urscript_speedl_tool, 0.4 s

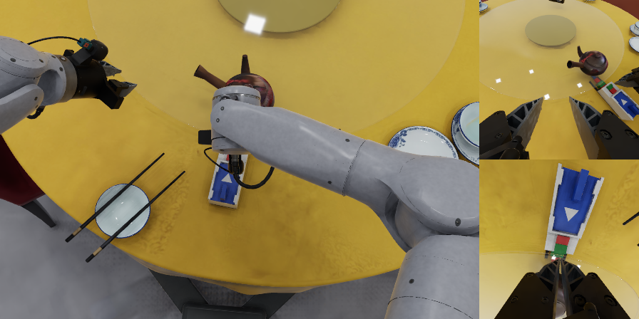R -10 855 319, -4 97 23, -100 -4 -1, 0. L -224 748 407, 42 79 44, 73 -1 -69, 43. Camera 940, 0 95 31, 100 0 0

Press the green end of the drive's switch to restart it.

speedl(in_tool([0.006, -0.001, 0.025, 0.00, 0.00, 0.00]), a=5) # right
rq_move(255) # right
speedl(in_tool([0.000, 0.000, 0.000, 0.00, 0.00, 0.00]), a=5) # left
rq_move(122) # left
